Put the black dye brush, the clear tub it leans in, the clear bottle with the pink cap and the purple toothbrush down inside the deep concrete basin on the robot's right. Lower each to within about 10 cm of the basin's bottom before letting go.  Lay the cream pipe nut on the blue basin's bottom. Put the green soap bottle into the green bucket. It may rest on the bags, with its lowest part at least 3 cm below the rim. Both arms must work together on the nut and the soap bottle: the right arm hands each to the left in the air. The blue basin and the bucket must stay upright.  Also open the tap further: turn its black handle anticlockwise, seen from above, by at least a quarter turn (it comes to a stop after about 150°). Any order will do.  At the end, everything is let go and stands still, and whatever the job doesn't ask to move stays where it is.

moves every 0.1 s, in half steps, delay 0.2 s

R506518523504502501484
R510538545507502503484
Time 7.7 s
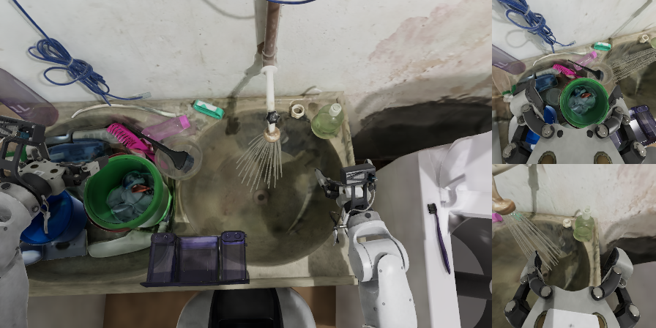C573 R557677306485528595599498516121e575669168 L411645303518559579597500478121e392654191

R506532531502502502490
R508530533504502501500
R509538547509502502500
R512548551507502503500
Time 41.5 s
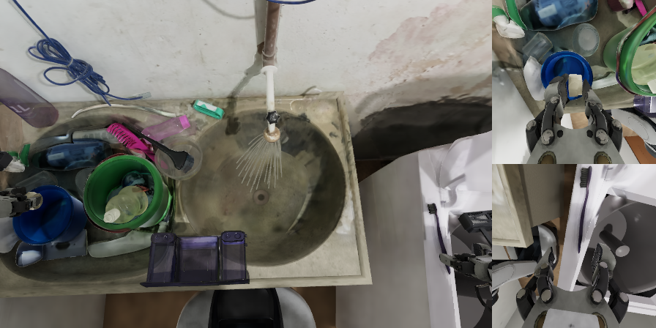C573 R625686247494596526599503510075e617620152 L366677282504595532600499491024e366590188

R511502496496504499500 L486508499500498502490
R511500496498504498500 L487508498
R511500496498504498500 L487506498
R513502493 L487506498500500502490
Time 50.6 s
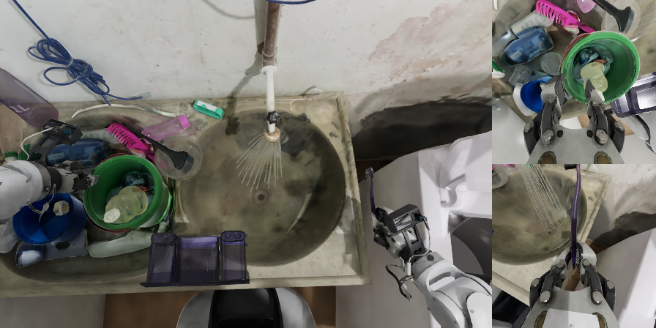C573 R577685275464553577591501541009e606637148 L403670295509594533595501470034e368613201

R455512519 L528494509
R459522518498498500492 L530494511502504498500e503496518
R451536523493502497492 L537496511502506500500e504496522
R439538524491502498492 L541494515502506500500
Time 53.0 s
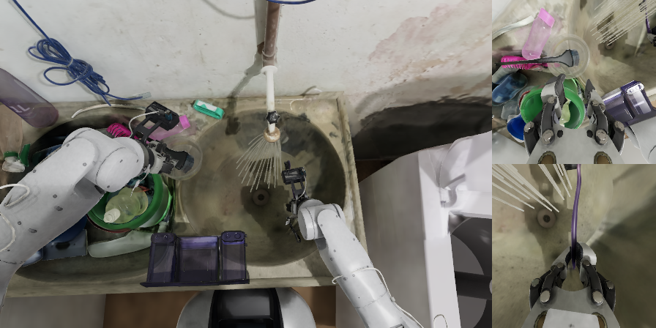C573 R538740292491593537598501519009e579671198 L450675306518593532586501449034e383620230

R490572500 L537530501
R492560500 L527528501500504500500e513500514
R496552499 L520528500e508496511
R498530498498498500524 L513524502
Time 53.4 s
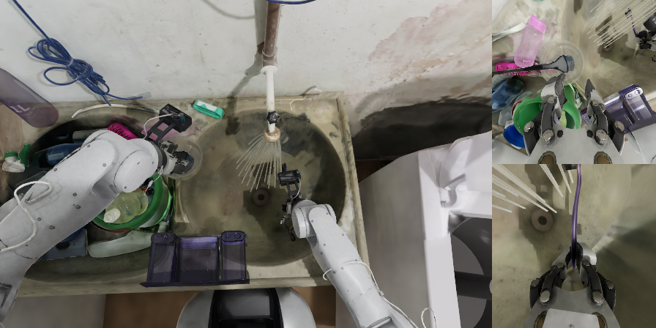C573 R537752293492593537598501519009e574672200 L456679307519593532584501446034e386622232

R500510498498500500524 L514522501500502500500
R500478500500500500518 L511518502
R504458497 L510516500
R510442498 L506512501
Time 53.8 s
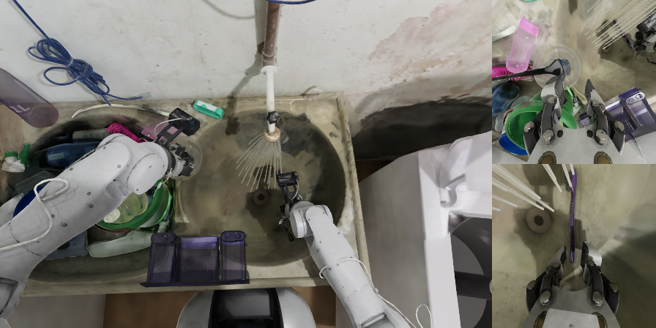C573 R536756293491593536598502519030e573672201 L459684307519593532583502445034e388622234

R511442496 L504510501
R510450498 L502508502500500500500
R508472499 L502504500
R508478499 L502504500
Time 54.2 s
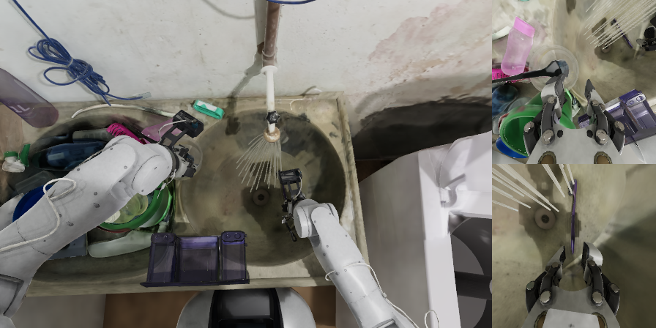C573 R537745292491593535598502519031e576672199 L461686307520593532583501444034e389623235

R507478497 L502504502
R506476499 L502504502
R506480499
R506484499 Le496490503
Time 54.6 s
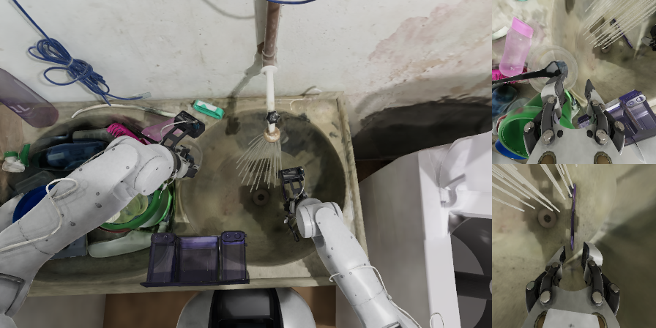C573 R538740292491593536598502519031e578672198 L461687307520593532583501444034e389624235

R506488499 L500502500e496490503
R506490499 L496500503
R506490497 L500502502
R504490499
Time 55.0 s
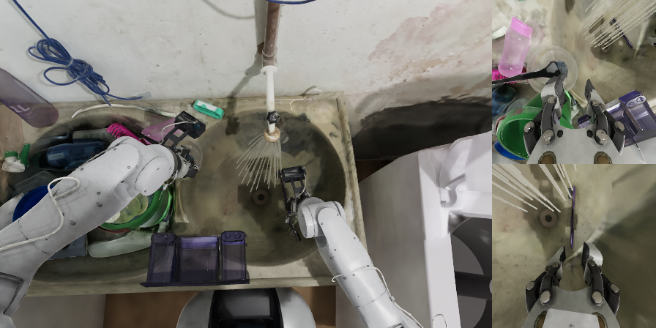C573 R538736292491593536598502519031e579671198 L461687307520593532583501444034e389623235

R504492499
R504496499
R504498501
R504500499
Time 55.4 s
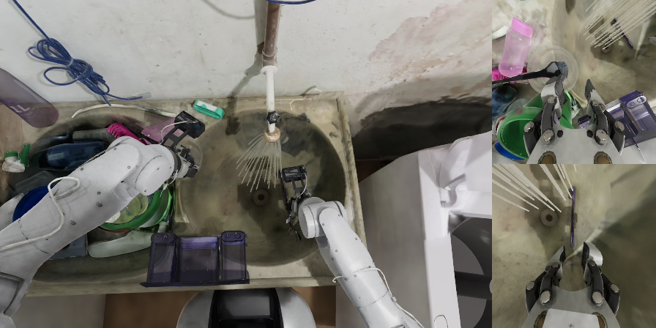C573 R538734291491593536598502519031e579671198 L461687307519593532583502444034e389623235

R504500499
R504500499
R504502499
hold
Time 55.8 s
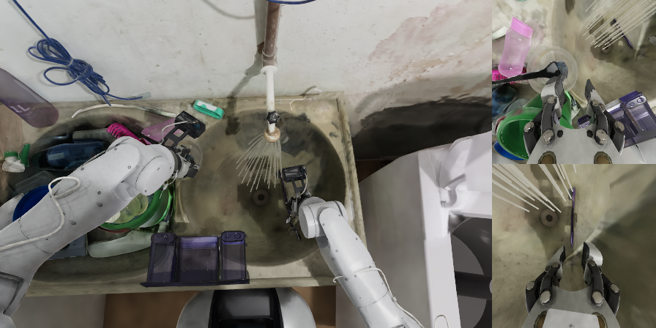C573 R538734291491593536598502519031e579671198 L461687307520593532583501444034e389623235

hold
hold
R504470501500500500528
R506440501498502500528
R506408509500504500517
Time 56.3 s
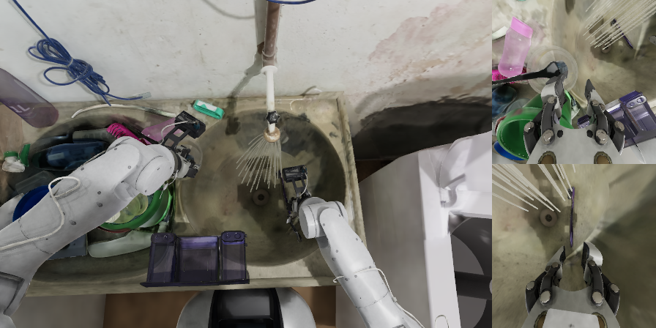C573 R539733291492593535598502519037e580671198 L461687307520593532583501444034e389623235

R504390511500502500500
R501382518500502500500e544472559
R502382520498502500500e621404614
R504382524500500498500
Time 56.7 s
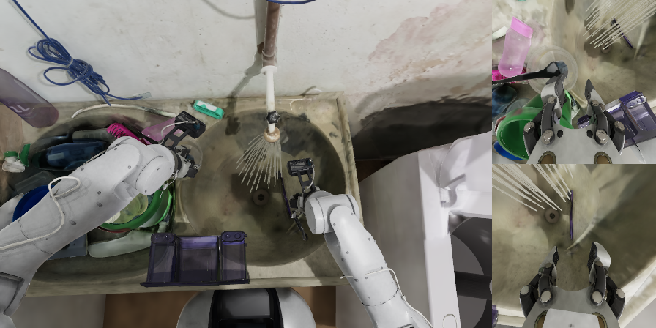C573 R540719290492594533598502518059e582670201 L461687307520593532583501444034e389623235

R526380532502500489500
R508380533501500494500e562356604
R505382536501500494500
R498380543501502494500
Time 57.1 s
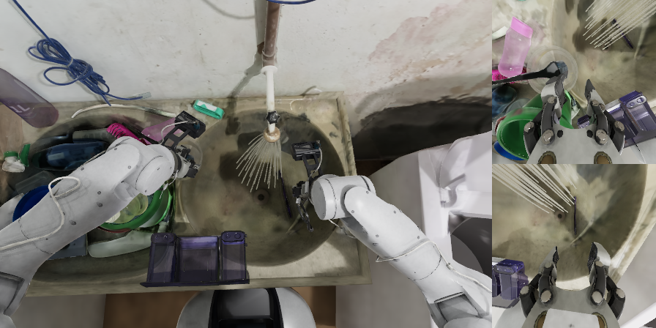C573 R538696293491595529599505515059e602649223 L461687307520593532583501444034e389623235

R487384541499502496500
R481386548500502498500
R473390550500502498500
R463396554500502498500
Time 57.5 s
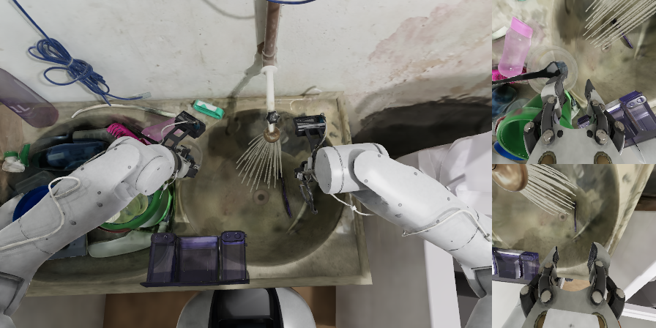C573 R537674298493597525599504513059e606623239 L461687307520593532583501444034e389623235

R455400555498502498500
R444412559498502498500
R437420565498502498500
R444446549
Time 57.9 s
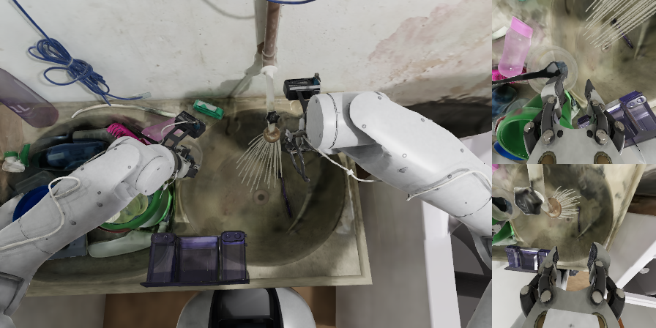C573 R528652309493597522599504511059e597601250 L461687307520593532583501444034e389623235

R462468534500500498500
R473484519e459464510
R479488516e466464504
R485486517500500498500
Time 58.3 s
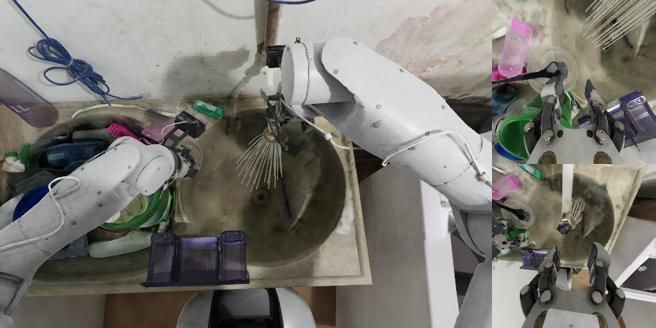C573 R519643318494598519599504510059e584590256 L461687307520593532583501444034e389623235

R488490512
R487492508
R487494507e479474498
R487494507e477468498
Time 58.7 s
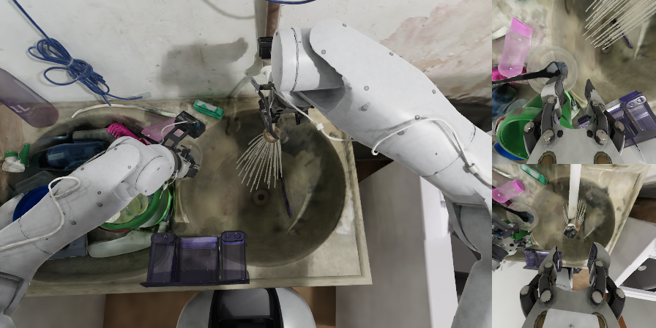C573 R516641320494598519599504510059e579586257 L461687307520593532583501444034e389623235

R492490512
R495494507
R496498503
Re491486498
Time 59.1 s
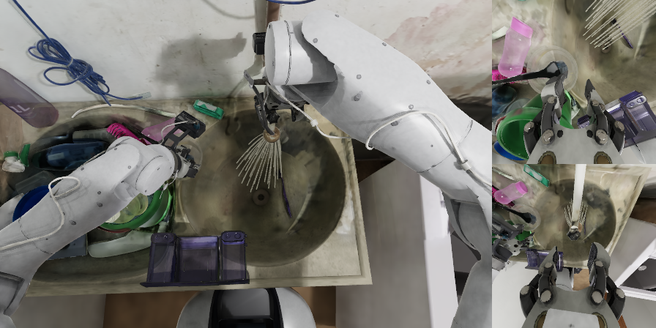C573 R514639322494598519599504510059e575582256 L461687307520593532583501444034e389623235

Re491486498
R502496502
hold
hold
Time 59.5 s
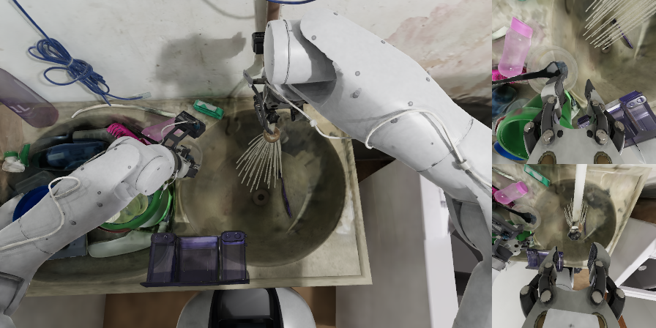C573 R514639322494598519599504510059e575581256 L461687307520593532583501444034e389623235

hold
hold
hold
R498518502498508500500
